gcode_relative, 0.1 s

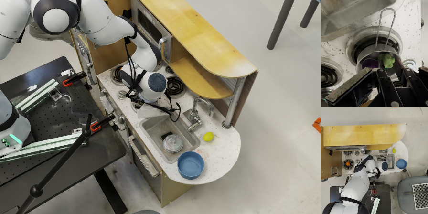R 538 -50 143, 1 43 -90, -94 30 13, 24. Camera 191 -794 1363, 28 46 -84, 86 -51 0

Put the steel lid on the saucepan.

G91 G1 X3.8 Y-11.4 Z11.9 A-0.4 B0.5 C-3.0 S37.6
